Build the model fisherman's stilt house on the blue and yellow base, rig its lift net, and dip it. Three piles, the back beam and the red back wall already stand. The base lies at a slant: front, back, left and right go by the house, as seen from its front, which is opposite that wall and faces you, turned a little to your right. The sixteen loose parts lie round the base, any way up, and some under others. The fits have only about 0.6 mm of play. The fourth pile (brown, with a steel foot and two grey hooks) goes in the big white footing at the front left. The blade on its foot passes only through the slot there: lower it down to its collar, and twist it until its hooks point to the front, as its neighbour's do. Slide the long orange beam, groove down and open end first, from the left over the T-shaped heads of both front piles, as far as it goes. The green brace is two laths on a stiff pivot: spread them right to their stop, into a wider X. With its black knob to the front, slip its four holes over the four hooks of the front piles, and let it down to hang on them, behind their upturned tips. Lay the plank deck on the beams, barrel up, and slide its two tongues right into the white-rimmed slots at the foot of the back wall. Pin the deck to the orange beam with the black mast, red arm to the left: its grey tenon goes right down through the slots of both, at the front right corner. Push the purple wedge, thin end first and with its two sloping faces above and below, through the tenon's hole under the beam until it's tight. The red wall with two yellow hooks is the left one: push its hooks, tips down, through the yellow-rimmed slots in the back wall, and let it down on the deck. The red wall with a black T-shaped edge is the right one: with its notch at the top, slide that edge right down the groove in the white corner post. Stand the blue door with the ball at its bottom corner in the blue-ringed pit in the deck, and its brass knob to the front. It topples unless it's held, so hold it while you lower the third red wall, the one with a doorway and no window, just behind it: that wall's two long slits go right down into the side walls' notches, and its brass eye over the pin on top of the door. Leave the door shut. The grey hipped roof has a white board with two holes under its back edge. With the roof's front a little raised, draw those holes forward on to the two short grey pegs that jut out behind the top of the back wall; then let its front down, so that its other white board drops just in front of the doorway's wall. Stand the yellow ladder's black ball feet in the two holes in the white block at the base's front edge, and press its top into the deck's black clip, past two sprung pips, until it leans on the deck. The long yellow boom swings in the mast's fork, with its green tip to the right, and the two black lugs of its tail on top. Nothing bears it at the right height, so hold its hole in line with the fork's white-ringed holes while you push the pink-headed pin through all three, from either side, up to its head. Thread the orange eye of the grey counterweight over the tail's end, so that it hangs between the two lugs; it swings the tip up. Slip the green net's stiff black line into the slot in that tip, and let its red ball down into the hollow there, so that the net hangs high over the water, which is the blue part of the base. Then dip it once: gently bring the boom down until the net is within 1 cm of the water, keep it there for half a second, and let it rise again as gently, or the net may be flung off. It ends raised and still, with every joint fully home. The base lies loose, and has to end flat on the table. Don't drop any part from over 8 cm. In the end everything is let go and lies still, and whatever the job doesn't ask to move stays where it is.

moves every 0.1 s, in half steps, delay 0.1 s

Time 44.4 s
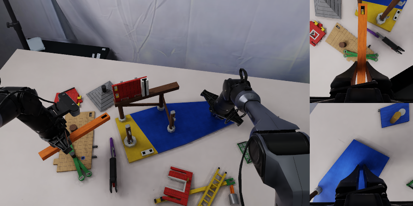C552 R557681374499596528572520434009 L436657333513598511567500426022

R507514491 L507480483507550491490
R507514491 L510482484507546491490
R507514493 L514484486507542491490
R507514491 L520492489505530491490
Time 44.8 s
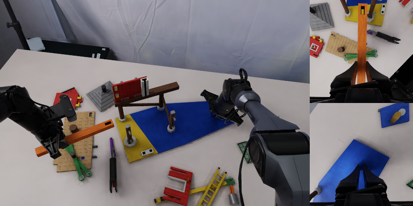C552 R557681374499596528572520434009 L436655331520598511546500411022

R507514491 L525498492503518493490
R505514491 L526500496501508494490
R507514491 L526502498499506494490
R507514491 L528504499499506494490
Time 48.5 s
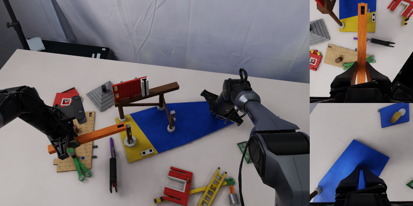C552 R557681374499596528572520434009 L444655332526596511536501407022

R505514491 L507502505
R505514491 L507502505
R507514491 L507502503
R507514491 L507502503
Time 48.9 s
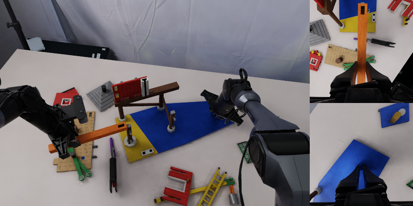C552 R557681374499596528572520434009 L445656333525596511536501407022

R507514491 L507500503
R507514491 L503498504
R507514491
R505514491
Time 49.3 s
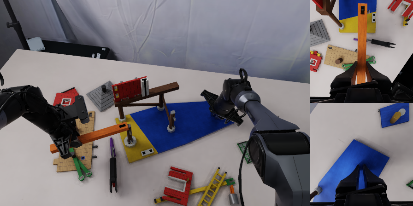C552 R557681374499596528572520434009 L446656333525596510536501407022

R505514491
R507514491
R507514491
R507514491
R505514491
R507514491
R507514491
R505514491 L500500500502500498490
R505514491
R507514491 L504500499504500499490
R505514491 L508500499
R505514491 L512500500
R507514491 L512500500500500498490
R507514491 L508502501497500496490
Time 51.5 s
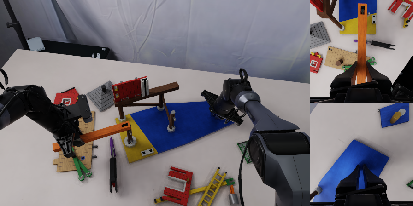C552 R557681374499596528572520434009 L447656334525596511535502406022

R505514491 L521498503497498494490
R505514491 L521500503499500496490
R505514491 L519502503504500497490
R505514491 L519504505
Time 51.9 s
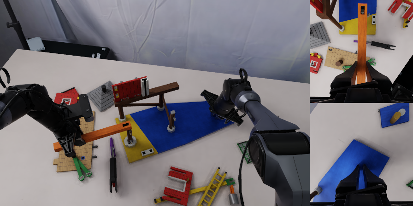C552 R557681374499596528572520434009 L448656334524596510535501406022

R505514491 L519504507506500499490
R505514491 L518502509502498498490
R505514491 L520500511
R505514491 L520500509
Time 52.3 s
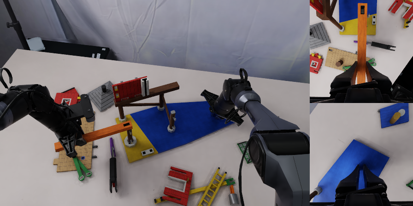C552 R557681374499596528572520434009 L449656334524597511535502406022

R505514491 L521498507
R503514491 L521498505
R503514491 L519500505
R503514491 L517500507
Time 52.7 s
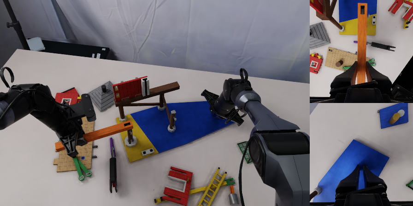C552 R557681374500596528572520434009 L449656334523597510536501407022

R503514491 L515500506
R503514491 L513500506
R503514491 L513500504
R503514491 L511500504
R503514491 L511500504
R503514491 L509500505
R503514491 L509498505
R503514491 L509498505
R503514491 L509500505
R503514491 L509498503
R501514492 L507498503
R503514491 L507498503
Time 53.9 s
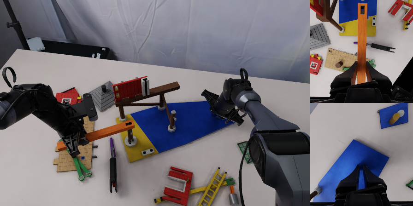C552 R557681374500596528572520434009 L450656335524596511536501407022

R501514492 L507498503
R503514491 L507498503
R501514492 L507500503
R500514490 L507500503
R501514492 L507498503
R500514490 L505498503
R500514490 L505498503
R500514490 L505498503
R500514490 L505498503
R500514490 L505498503
R501514492 L505498503
R500514490 L505498503
R500514490 L503498504502502498490
R500514490 L520500509
R500514490 L535498516
R500514490 L550498520
R492514489 L556498521
R484514488 L560496522
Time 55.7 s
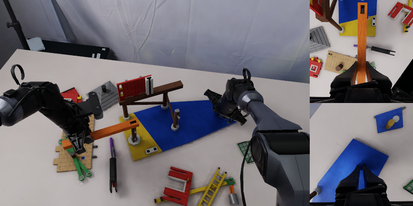C552 R561681375501596529572520433009 L454656336524597510536501407022

R478512487494498503500 L562496522
R469512487494496503500 L565494524
R469514485495496505500 L567494525
R473512486495498505500 L569494525
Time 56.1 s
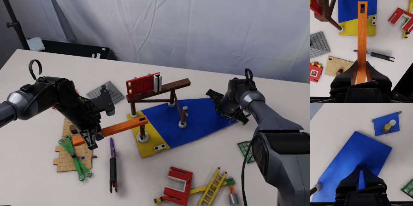C552 R562681375502595530572519433009 L461656339522597509536500407022

R482510489 L569494525504502497490
R486508490 L556494521506502497490
R486510490 L552494520505502495490
R488512490 L550494518507502495490
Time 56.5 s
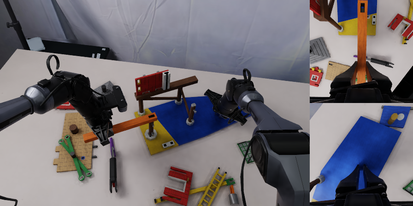C552 R560681375501595530572520434009 L468656342521597508536500407022

R488512490 L550494518507502495490
R490510491 L550494520507500493490
R490510491 L543494517507502493490
R490510491 L541494517509502492490
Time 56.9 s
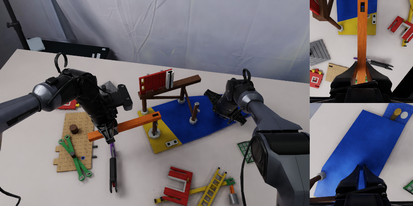C552 R560681375501595530572520434009 L471656342520598507536500407022

R492510491 L543494517509502492490
R492512491 L546494519509502492490
R492510491 L550494520509502490490
R492510491 L546494519509502490490
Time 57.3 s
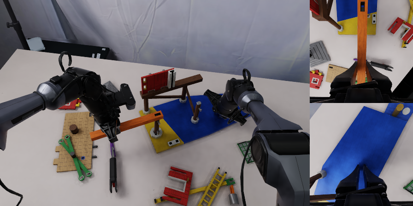C552 R560681375501595530572520434009 L472656343519598507536500407022

R492512491 L539494516509502490490
R492512491 L535494514509500490490
R493510493 L535494513509500490490
R493510493 L535494513509500490490
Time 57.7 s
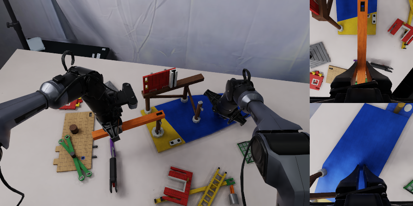C552 R560681375501596530572520433009 L474656344519598507536499407022

R493510493 L535494514509500490490
R493510493 L535492514509500490490
R493510493 L535494513509500490490
R492510491 L535494513509500490490
R493510493 L533494515509502490490
R493510493 L533494515509500490490
R493510493 L533494513509502490490
R493510493 L535494513509502490490
R492510491 L533494515511500490490
R492482491 L533494515511500490490
R492452491 L535494513509502490490
R499442496497502507500 L533494513509502490490
R510432509502504510500 L531494513509502492490
R536434535511510518500 L526492512509502492490
R560438555519516527500 L520492511507500493490
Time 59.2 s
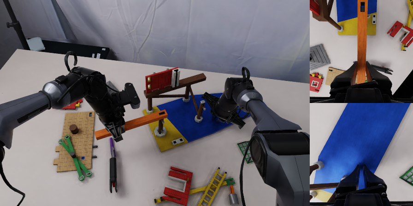C552 R557681370498598520571516432009 L476656344521598508536500407022

R585436571528522532500 L512492508505500495490
R593436574532524533500 L505494507
R573436563530518521500 L501494506
R564442556529514513500 L499494506
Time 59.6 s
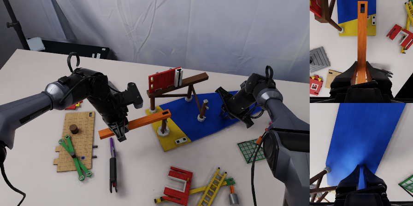C552 R565681374480595522558530424009 L478656345523597509536500407022

R560448555528512508500 L499494506
R553460548525510504500 L499496504
R548472543522508498500 L499496504
R543472538521506494500 L499496504
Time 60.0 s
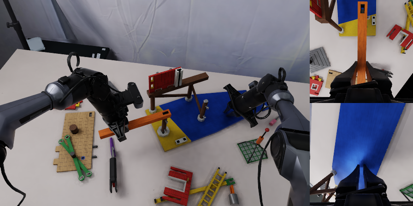C552 R568681376472592527552538423009 L478656345523597509536501407022

R542480536519506491500 L499496504
R540488534519506491500 L499496504
R542492532517506491500 L499498504
R541492528515506491500 L499498504
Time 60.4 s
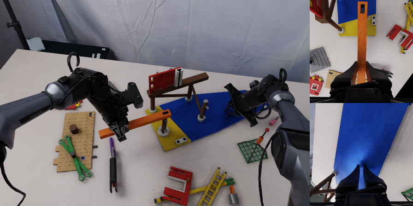C552 R568681378472591529551540424009 L478656345523597509536501407022

R538498524513506492500 L498498502
R540504522513506492500
R540510522511506492500
R540514520511504492500
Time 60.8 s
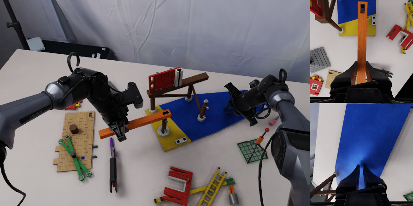C552 R568681379472591531551541425009 L478656345523597509536501407022

R537512518509504490500
R539512516509504490500
R539512514507506491500
R539512514507506491500
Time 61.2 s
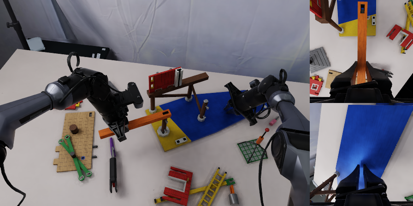C552 R568681380472590532551543426009 L478656345523597509536501407022

R537512514507506491500
R539512514507506491500
R539512514507506491500
R537512514507506491500
R537512514507506491500
R539512514507506491500
R537512514507506491500
R537512514507506491500
R539512514507506491500
R500500500500500500500
hold
R506502501
R509502503
R509508503
R509514503
R509520503
R509522503
R508520501
R508520501
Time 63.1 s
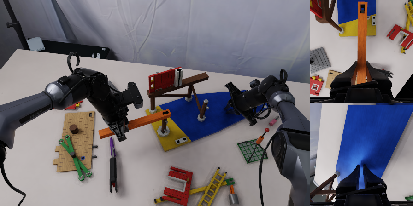C552 R568681380471590533551544426009 L478656345523597510535501406022

R508520501
R509518503
R509518503
R508518501
R510520500
R508520501
R508520501
R508520501
R508518501
R508518501
R508518501
R512488500
R514458500
R527452506501504494500
R538446512503504491500
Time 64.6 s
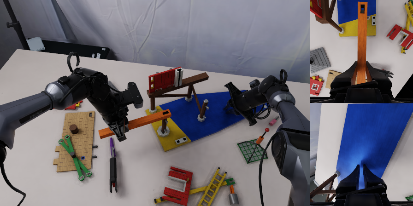C552 R568681379470590532550543425009 L478656345523597510535501406022

R566448530510508486500
R582448543517510483500
R583448545522510484500
R574460540520510487500
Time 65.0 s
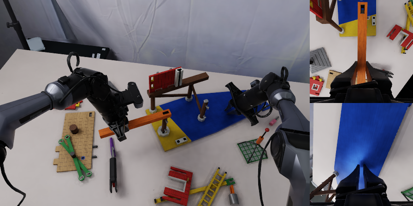C552 R570681378471592527550539422009 L479656345523597510535501406022

R561472537520508489500
R550472534518508489500
R550480532518506489500
R550488530518506489500
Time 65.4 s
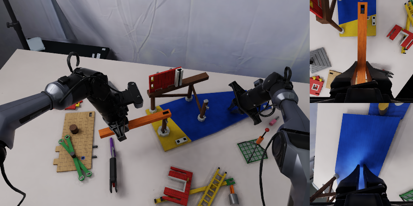C552 R572681380472592529549539422009 L479656345523597510535501406022

R548494531516506489500
R547494527514508489500
R546498523512508490500
R546504521512506490500
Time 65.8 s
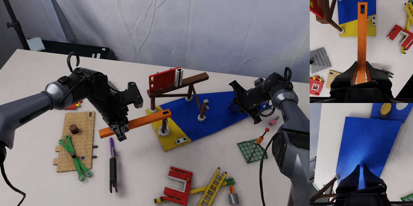C552 R573681381473591531549541423009 L479656345523597510535501406022

R546510519512506490500
R543516517511506490500
R543514515509506490500
R543514513507506491500
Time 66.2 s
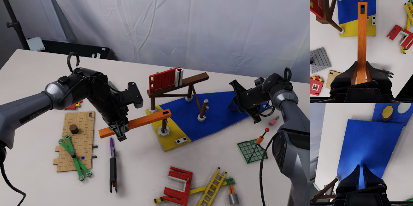C552 R573681382473590534549543424009 L479656345523597510535501406022

R542514511507506491500
R542514511507506491500
R542514509505506491500
R542514509505506491500
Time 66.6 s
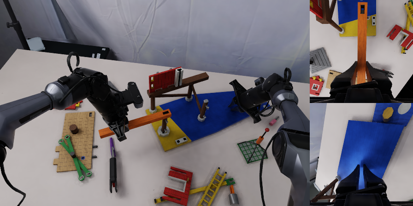C552 R573681383474590534549543424009 L479656345523597510535501406022

R542514509505506491500
R542514509505506491500
R542514509505506491500
R542514509505506491500
R542514509505506491500
R542514509505506491500
R542514509505506491500
R500500500500500500500
hold
R506502499
R511502502
R511508502
R509514503
R508520501
R508522501
R508522501
R508520501
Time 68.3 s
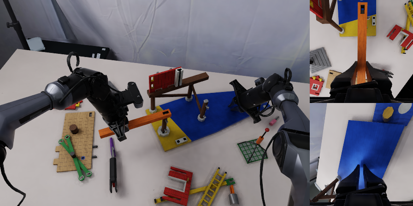C552 R573681383473590535548544424009 L479656345523597510535501406022

R510520500
R510520500
R510520500
R510520500
R510520500
R510520500
R510520500
R510520500
R510520500
R510520500
R510520500
R510520500 L499500496502498500490
R510520500 L497500492502496500490
R510520500 L494500489502496502490
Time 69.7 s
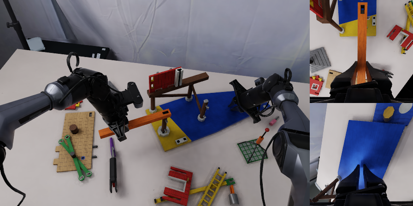C552 R573681383473590535548544424009 L479656345524597510537501407022

R510520498 L492500489502496502490
R510522498 L494500491
R510520500 L495498495505502505490
R510520500 L493500497501502506490
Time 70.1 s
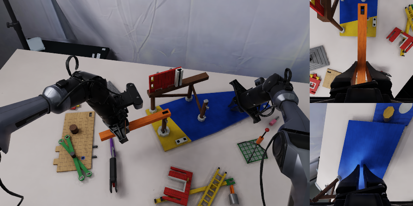C552 R573681383473590535548544424009 L479656344524596512540501409022

R510520500 L492504499499502504490
R510520498 L492504501496504503490
R510520500 L492504501494504501490
R510520498 L494504501496506503490
